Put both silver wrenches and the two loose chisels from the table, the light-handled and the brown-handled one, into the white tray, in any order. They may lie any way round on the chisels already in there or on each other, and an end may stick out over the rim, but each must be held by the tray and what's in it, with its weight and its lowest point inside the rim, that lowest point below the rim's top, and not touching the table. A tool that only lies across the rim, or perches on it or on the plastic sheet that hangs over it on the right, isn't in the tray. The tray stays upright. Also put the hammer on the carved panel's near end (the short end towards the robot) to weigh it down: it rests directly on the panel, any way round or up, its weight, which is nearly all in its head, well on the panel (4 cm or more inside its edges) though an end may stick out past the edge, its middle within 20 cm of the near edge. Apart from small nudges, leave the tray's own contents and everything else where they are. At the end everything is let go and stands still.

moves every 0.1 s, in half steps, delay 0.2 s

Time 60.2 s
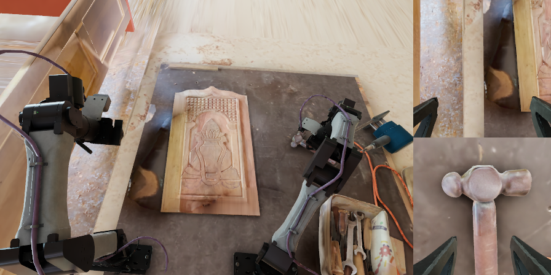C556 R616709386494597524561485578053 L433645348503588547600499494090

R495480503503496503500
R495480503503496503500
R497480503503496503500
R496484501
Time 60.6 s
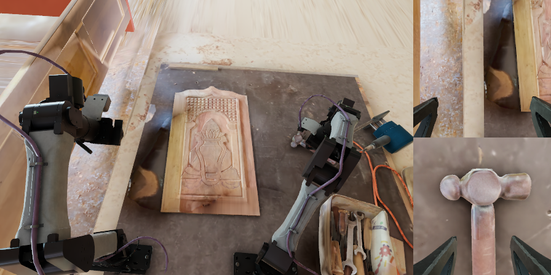C556 R616709387493597524560485579053 L433645348503588547600499494090

R498490499
R497498497
hold
hold
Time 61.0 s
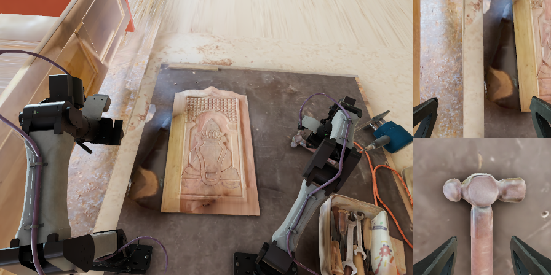C556 R615707387491597525559485580053 L433645348503588547600499494090

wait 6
R502504501
R500510502
R500516502
R498522500
R500524502
R499526502
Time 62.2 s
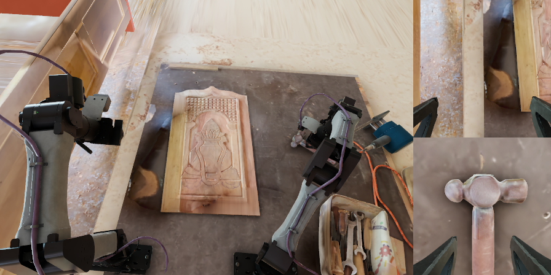C556 R615707387491597524558485580053 L433645348503588547600499494090

R499528504
R497534503
R497534505500502500500
R497536503
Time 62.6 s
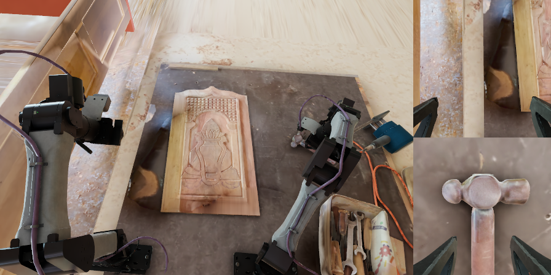C556 R615709387491596525558485580053 L433645348503588547600499494090

R495536505
R496530507
R496528509
R493534506
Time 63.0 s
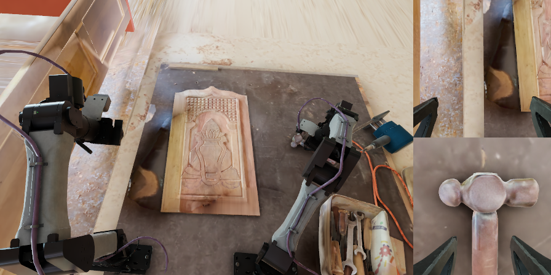C556 R616712388492596526558484580053 L433645348503588547600499494090

R491536506
R491534506
R491536504
R492536502
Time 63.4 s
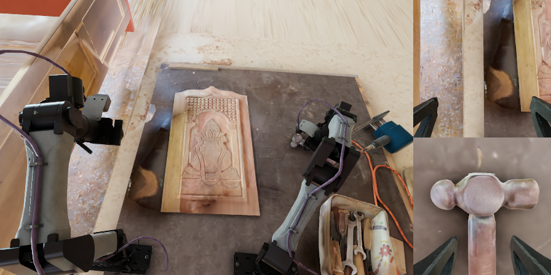C556 R616714388492596526558483579053 L433645348503588547600499494090

R492534502
R492534502
R492536502
R492534500
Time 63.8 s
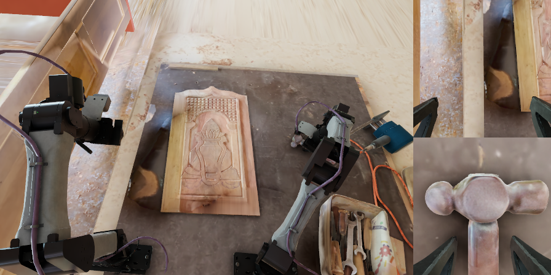C556 R616717389492596526558483579053 L433645348503588547600499494090

R500500500500500500500
hold
R500498500
hold
R500502500500500500460
R500504502500500500460
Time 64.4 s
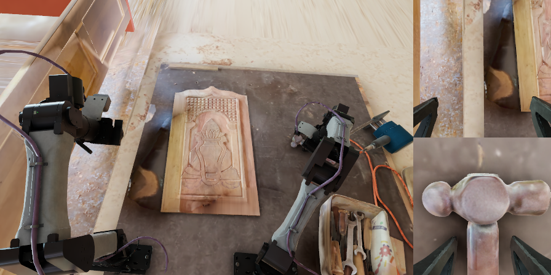C556 R616717389492596526558483579053 L433645348503588547600499494090

R500504502500500500465
R500504502500500500470
R500454502500500500470
R500404502500500500470
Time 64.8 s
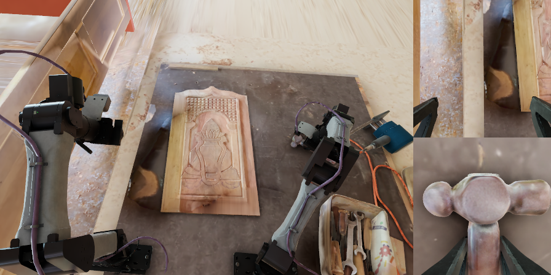C556 R616717389492596526558484579030 L433645348503588547600499494090

R478390493
R456386486508496498490
R440398481510494498490
R426396482513492495490
